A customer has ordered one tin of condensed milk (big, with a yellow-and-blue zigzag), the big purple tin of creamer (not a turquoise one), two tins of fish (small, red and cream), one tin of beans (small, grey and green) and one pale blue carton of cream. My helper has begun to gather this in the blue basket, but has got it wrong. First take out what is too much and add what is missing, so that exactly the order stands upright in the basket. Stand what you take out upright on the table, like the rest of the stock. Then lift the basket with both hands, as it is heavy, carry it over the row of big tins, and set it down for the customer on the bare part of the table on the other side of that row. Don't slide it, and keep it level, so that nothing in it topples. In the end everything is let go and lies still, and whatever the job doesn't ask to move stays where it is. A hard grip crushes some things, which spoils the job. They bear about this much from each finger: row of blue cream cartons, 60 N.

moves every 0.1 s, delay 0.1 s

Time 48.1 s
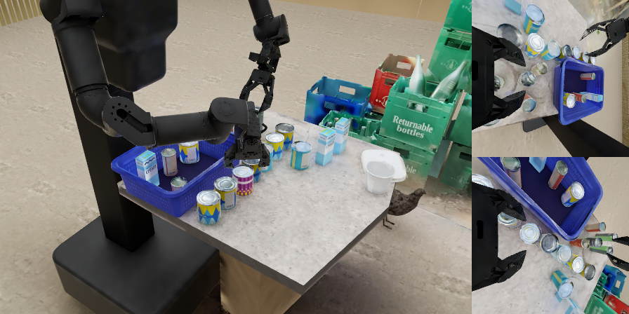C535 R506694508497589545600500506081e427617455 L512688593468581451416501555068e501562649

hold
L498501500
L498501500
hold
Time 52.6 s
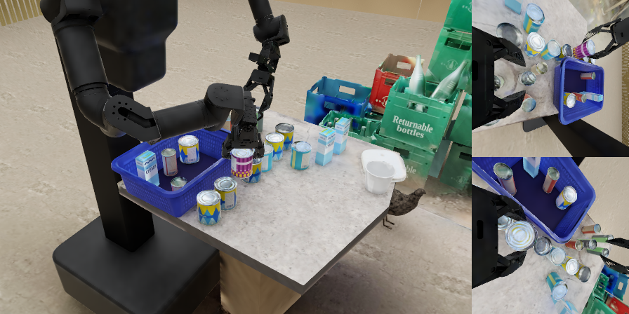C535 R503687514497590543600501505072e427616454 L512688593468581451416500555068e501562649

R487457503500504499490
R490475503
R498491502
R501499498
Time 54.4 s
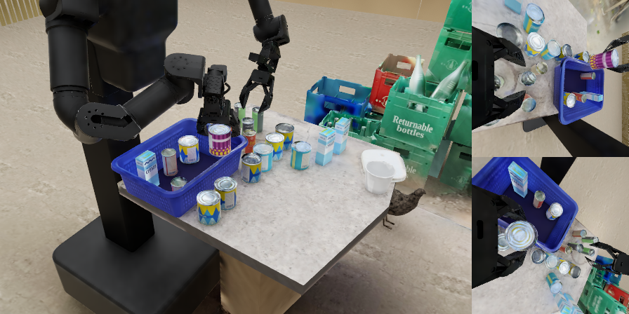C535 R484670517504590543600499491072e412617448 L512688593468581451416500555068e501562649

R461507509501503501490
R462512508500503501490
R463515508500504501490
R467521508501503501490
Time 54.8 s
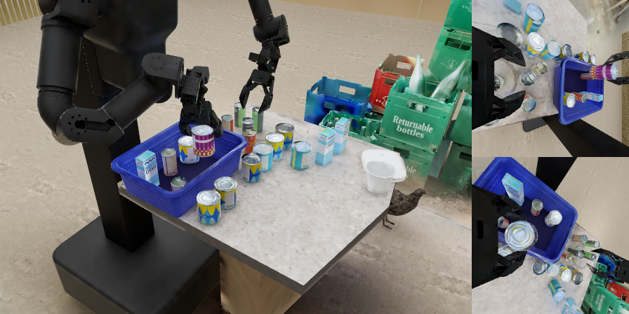C535 R471673520507590543599499485072e401619447 L512688593468581451416500555068e501562649

R470526508501502501490
R474531505
R478534505500502502490
R483536503
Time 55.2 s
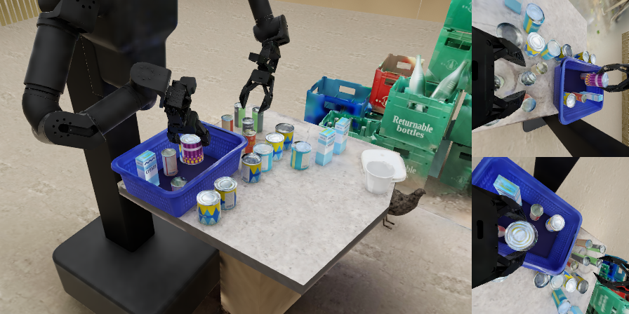C535 R462683521510590542598498482072e390620448 L512688593468581451416500555068e501562649

R486536504
R490533502
R493528501
R495523501
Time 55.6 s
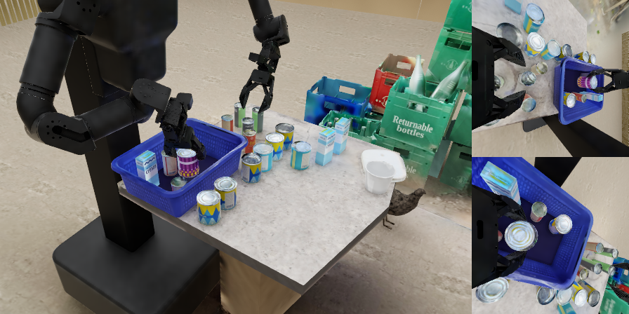C535 R458696522509590542598499481072e385620451 L512688593468581451416500555068e501562649

R497513503
R498510503
R499510504
R498511503
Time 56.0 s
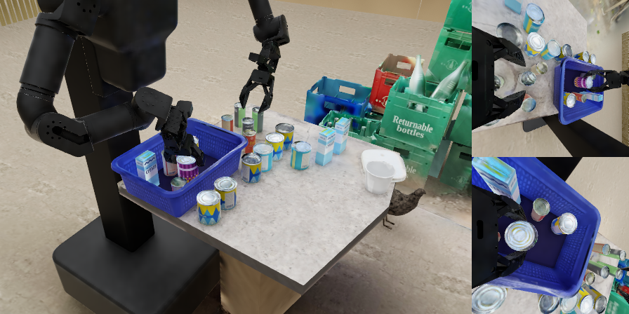C535 R458702522509590542598499481072e385621452 L512688593468581451416500555068e501562649

R498509503
R499508503
R499508503
R498507503
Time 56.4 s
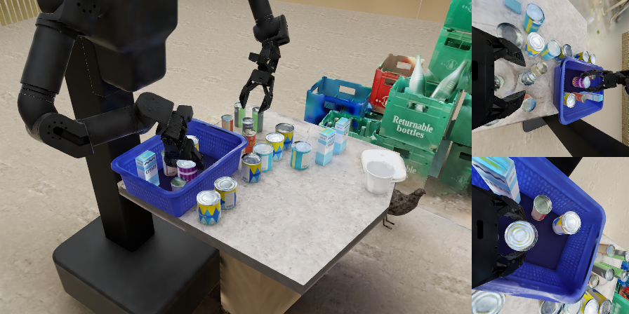C535 R458706522509590542598499481072e385621452 L512688593468581451416500555068e501562649

R498507503
R498504503
R499501503
R499500503
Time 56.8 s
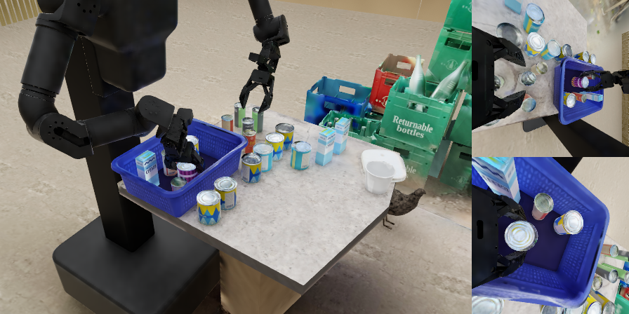C535 R458708521509590542598499481072e385622453 L512688593468581451416500555068e501562649

R499500503
R499500503
R499500503
R499500503
R499500502
hold
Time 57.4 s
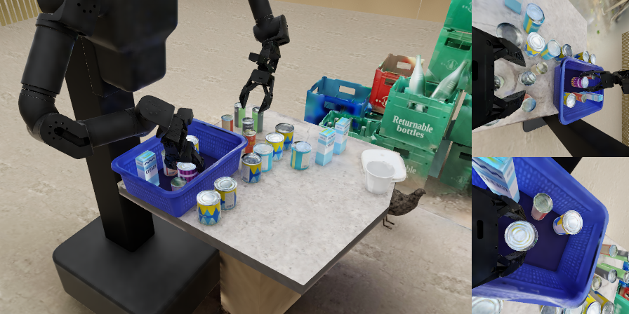C535 R458708522509590542598500481072e385622453 L512688593468581451416500555068e501562649

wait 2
R499500500500500500519
R500500500500500500519
R500500500500500500517
R499501499500500500509
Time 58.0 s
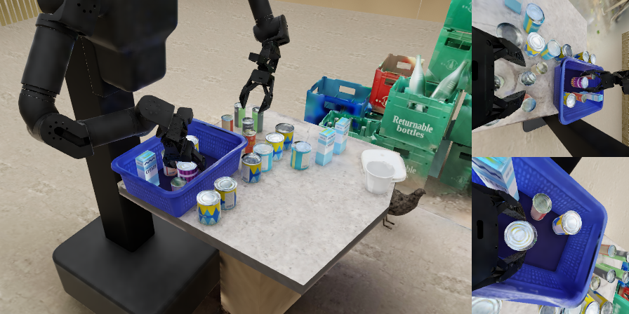C535 R458708523509590543598499481084e385622453 L512688593468581451416500555068e501562649

hold
R499501499
R499501498
hold
R500482499
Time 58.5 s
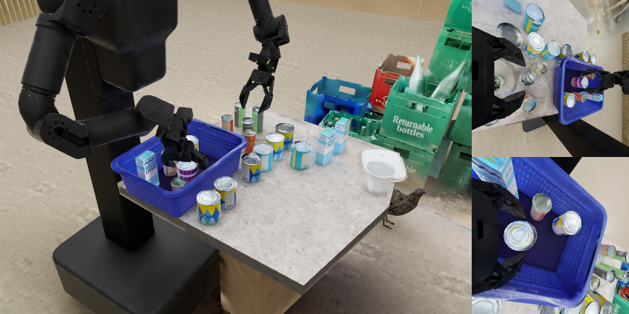C535 R457708523509590543598499481090e385622453 L512688593468581451416500555068e501562649

R502463499
R509456498504507498500
R513461494507514497500
R513471490508517497500
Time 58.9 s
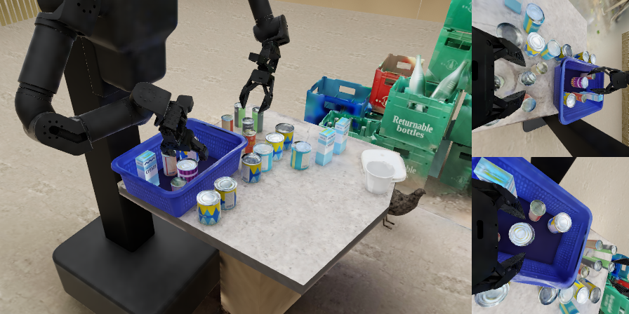C535 R459695522512588545597500474090e383620451 L512688593468581451416500555068e501562649

R514478490508517497500
R515484488508517497500
R517487488508517496500
R517491487507517496500
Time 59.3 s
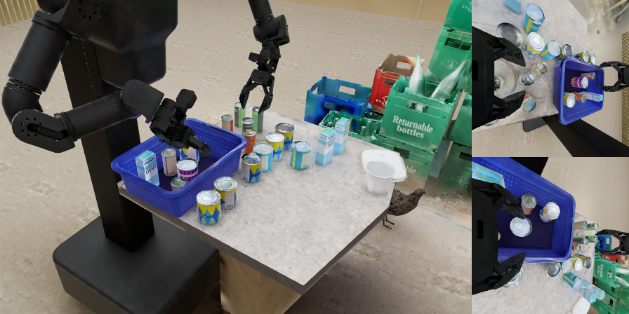C535 R466686518529582550587499452090e374619453 L512688593468581451416500555068e501562649

R516492488507517496500
R516493490507517495500
R516494490507516495500
R508497495505510497500
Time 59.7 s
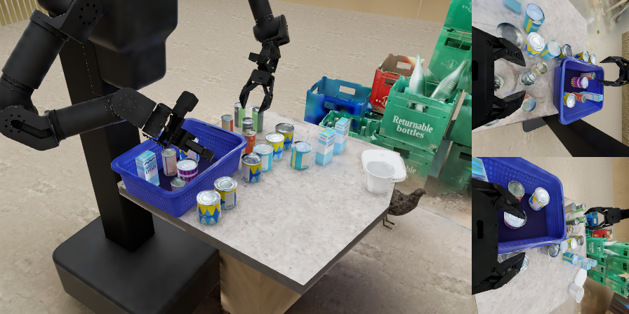C535 R474683512546574549573499432090e366619459 L512688593468581451416500555068e501562649

R507499495503509497500
R510498495504510496500
R509498495504510497500
R505500496502506499500
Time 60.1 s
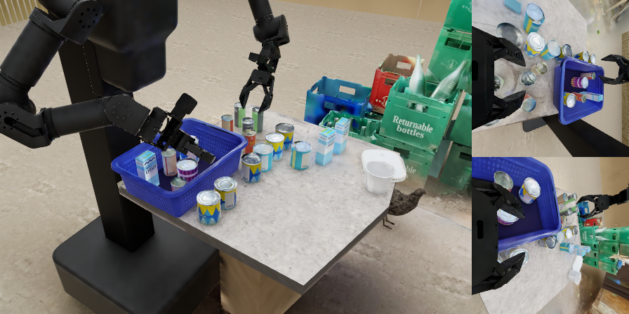C535 R478682510557569545563499422090e361619465 L512688593468581451416500555068e501562649

R505499498502505498500
R507498497502506497500
R505499497502507498500
R506499497502507498500
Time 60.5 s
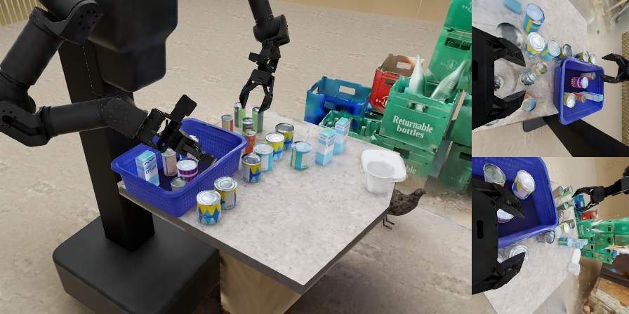C535 R480681508562566542556499417090e359619469 L512688593468581451416500555068e501562649

R506499497503506497500
R504500497502504498500
R501501498
hold
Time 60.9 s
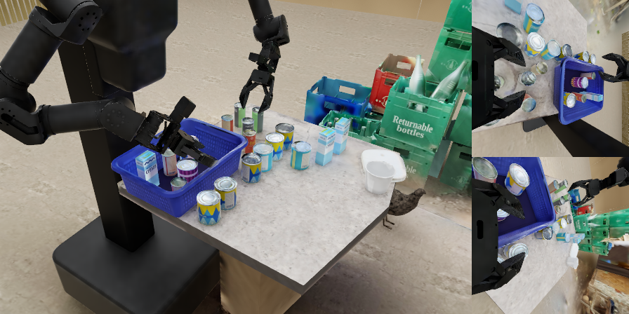C535 R482681507567563539551500414090e357619473 L512688593468581451416500555068e501562649

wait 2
R500500501501501499500e498499503
R496500504502504498500e491496507
R490502508504508497500e482491513
R483503511507512497500e475486519
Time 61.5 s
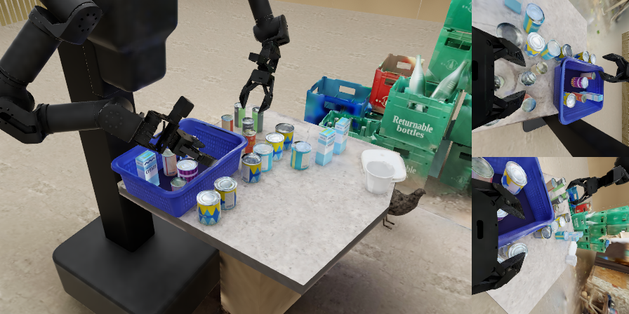C535 R482680508571560537547499411090e354618475 L512688593468581451416500555068e501562649

R476504509508517497500e469479523
R469504504509522498500e465473526
R459504498510525500500e463466527
R450505488509529502500e464460527
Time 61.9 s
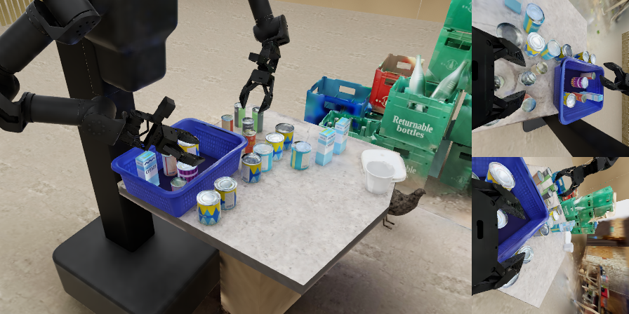C535 R474679508583552522521507402090e343609483 L512688593468581451416500555068e501562649

R441506480508531504500e466456525
R432508476507532506500e470453523
R426508472505531508500e475453520
R425508474504529510500e480456516
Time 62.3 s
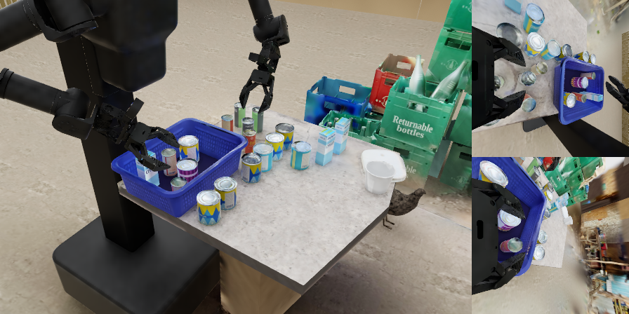C535 R452680497583554488475516404090e331593492 L512688593468581451416500555068e501562649

R431505477502524510500e485462512
R445503484501518508500e490470508
R464502491501511505500e495482505
R485501498501504502500e498492502
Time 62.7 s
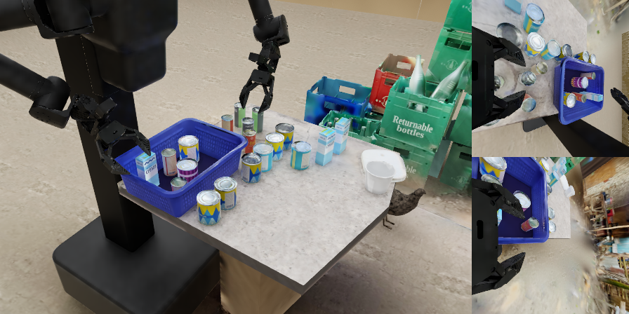C535 R429681488569563465445514417090e325580497 L512688593468581451416500555068e501562649

R496501500
hold
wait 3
L496507495
L493514490
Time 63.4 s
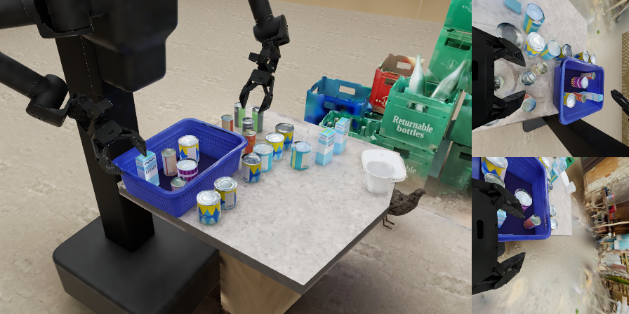C535 R426681488568564463443514419090e324578497 L512688593468581451416501555068e501563649

L491519488
L492521489
L494521493
L496518496
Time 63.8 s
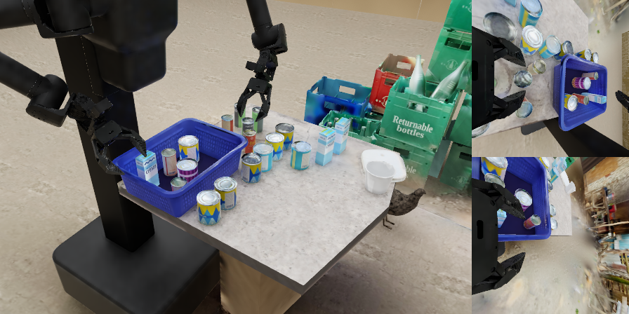C535 R426681488568564463443514419090e325578497 L509696588468581450417501555068e503568647

L497515498
L499509499
L499507500
L500508501
